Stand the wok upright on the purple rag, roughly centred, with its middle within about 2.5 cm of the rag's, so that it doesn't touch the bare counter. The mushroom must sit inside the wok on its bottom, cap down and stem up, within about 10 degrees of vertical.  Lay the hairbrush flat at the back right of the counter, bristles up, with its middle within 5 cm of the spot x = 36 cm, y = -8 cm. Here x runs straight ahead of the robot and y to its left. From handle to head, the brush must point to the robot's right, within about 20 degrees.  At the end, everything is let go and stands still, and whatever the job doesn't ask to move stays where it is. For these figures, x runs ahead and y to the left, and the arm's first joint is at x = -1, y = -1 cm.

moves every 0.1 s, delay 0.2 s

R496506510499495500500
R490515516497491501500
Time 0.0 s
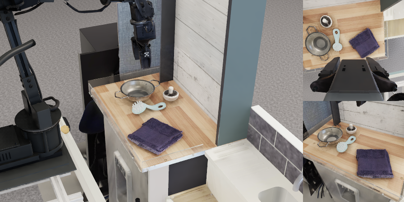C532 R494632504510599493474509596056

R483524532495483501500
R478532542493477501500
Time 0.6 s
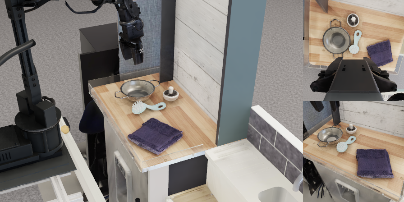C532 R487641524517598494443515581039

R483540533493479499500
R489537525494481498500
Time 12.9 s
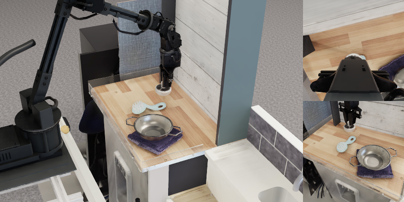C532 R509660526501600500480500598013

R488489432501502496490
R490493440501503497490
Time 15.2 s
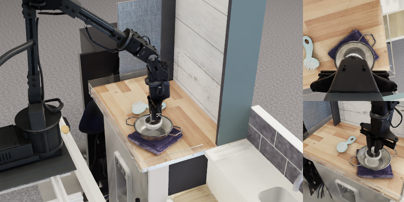C532 R502663489507600501483500599013

R497511500
R497509500
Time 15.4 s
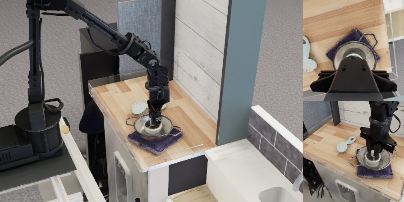C532 R502665489507600501483500599013

R497506500500500502521
R497505500500500502521
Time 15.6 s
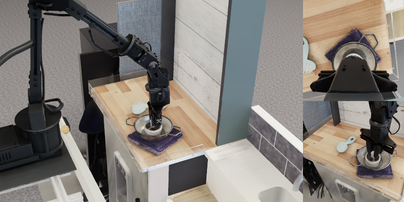C532 R502666489506600501483500599013

R497505500500500502516
R497505500
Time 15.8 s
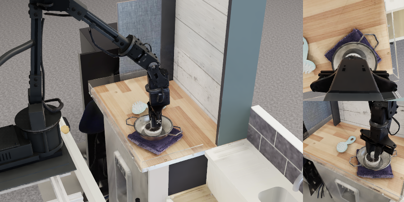C532 R502667489506600501483500599024

R497505500
R498503500
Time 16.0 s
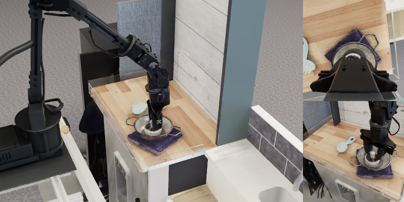C532 R502667489506600501483500599033

hold
hold
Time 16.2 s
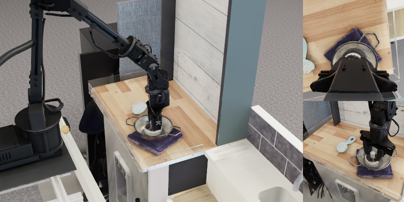C532 R502667489505600501483500599033

hold
hold
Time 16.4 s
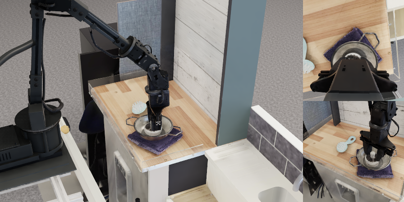C532 R502668489505600501483500599033

hold
R499489500
R499478501
R501469516500498499500
R501463531500496498500
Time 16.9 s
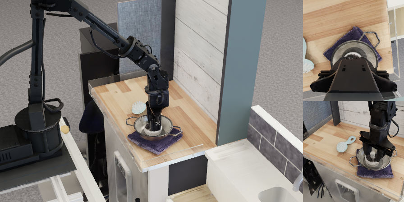C532 R500667488502600500483500599033

R501472545501494497509
R498484555501493497509
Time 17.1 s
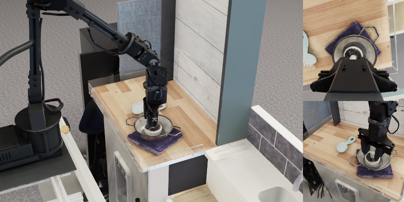C532 R499663490499600500483500599033

R495497557500492498500
R494504557500491499500
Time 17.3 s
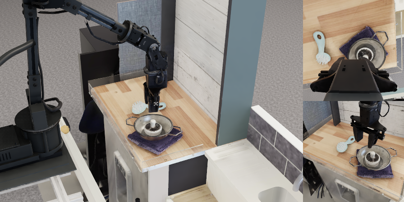C532 R500658499501600501480500598039

R495517541500493500500
R497526526500494500500
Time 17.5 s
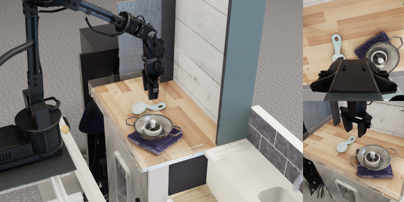C532 R499657510504600502475499597041

R499522512
R498516505
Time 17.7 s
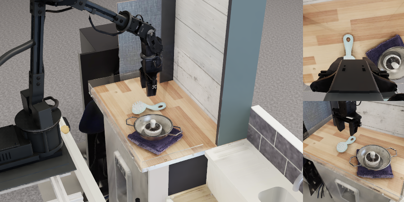C532 R498661517503600501470500595041

R499507503
R500502503
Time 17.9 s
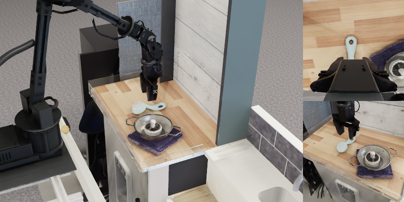C532 R499665518503600501468500595041

R500499504
R499499504
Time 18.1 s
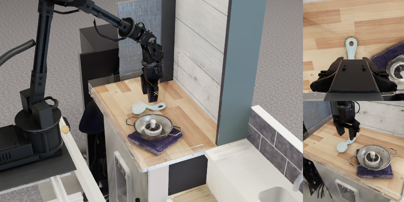C532 R499666519504600501468500595041

R500499503
R500499503
R499499503
hold
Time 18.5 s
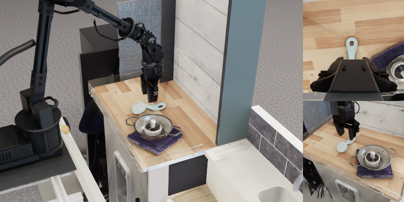C532 R499666519504600501468500595041

hold
hold
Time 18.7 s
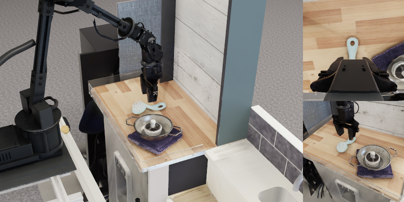C532 R498666519504600501468500595041

hold
R500510499
R500520499
R499523499
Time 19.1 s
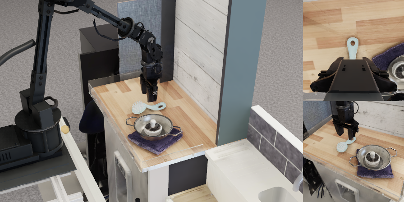C532 R499666520504600502468500595041

R497521498499499502500
R498515499
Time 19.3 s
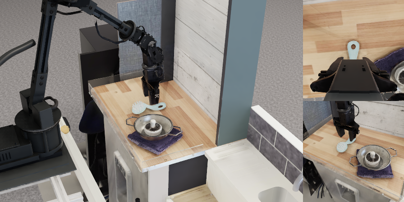C532 R500670520506600503468499595041

R498511499
R498507499
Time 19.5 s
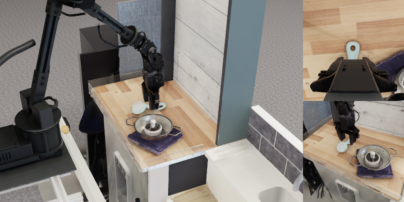C532 R500674520505600502468500595041

R498505499
R498503499500500501460
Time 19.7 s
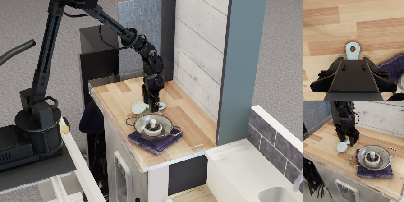C532 R500675520505600502469500595041

R498502499500500501460
R498501499500500501473
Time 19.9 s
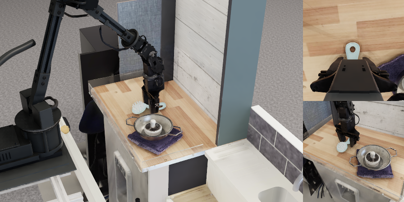C532 R500676520505600502469500595034

R498502499500500501481
R498502499500499501481
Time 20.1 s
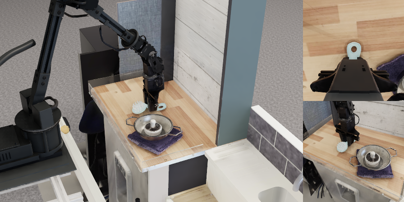C532 R500676520505600502469500595019

R498502499500499501481
R499501499
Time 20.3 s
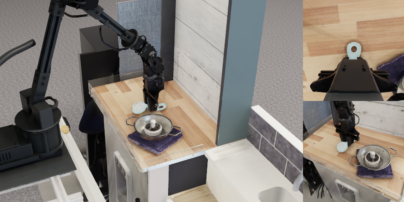C532 R500676520505600502469500595019

R499501499
hold
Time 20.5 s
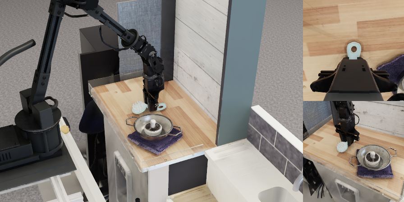C532 R500676520505600502468500595019

hold
R500488499
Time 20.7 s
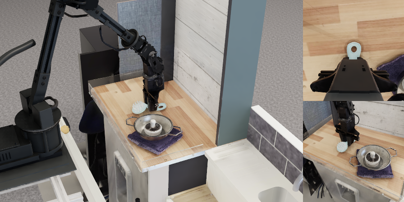C532 R500676520505600502468500595019

R500476499
R506468496500488499490
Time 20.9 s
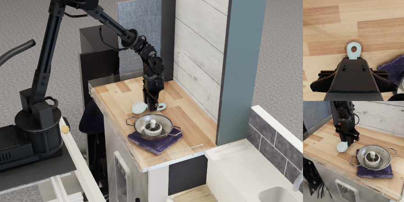C532 R500676520505600502468499595019

R514464494501476498490
R523469489502471497490
